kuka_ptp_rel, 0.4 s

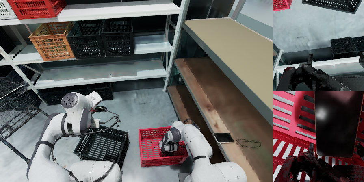R joints 12 100 -2 -85 11 163 150, 328 -257 58, -35 -6 -93, 46 -88 -12, 82. L joints -1 -64 11 -161 8 125 3, 343 359 912, 46 0 -89, 1 100 1, 87. Camera -129 78 1607, 68 3 -73, 3 -100 -1

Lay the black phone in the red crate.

R: PTP_REL {A1 -0.17, A2 0.08, A3 0.10, A4 -0.11, A5 -0.07, A6 0.40, A7 0.06}
R: GRIP(87.8)
L: GRIP(87.8)
